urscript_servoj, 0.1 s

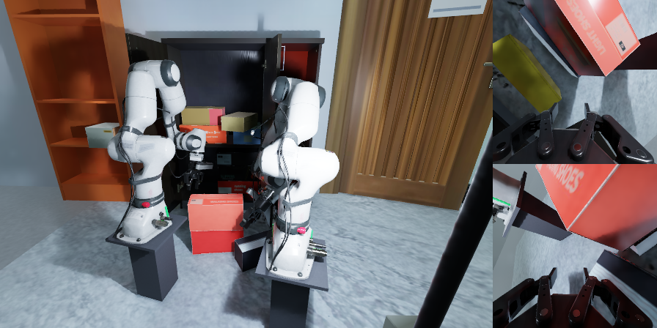R joints 0 36 21 -147 58 145 -108, 203 -60 254, -50 53 -68, 74 -16 -66, 57. L joints 15 16 -14 -147 15 147 98, 378 311 330, -24 7 -97, -91 34 25, 57. Camera -730 -333 921, 91 26 -33, 27 -96 1
servoj([-0.0038, 0.6309, 0.3745, -2.5682, 1.0156, 2.5242, -1.8848]) # right
rq_move(94) # right
servoj([0.2588, 0.2721, -0.2374, -2.5571, 0.2656, 2.5694, 1.7048]) # left
rq_move(93) # left

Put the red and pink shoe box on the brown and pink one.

servoj([0.1358, 0.5228, 0.3512, -2.6326, 0.8915, 2.6534, -1.8067]) # right
rq_move(95) # right
servoj([0.2496, 0.1669, -0.2449, -2.6181, 0.2330, 2.5062, 1.6105]) # left
rq_move(94) # left
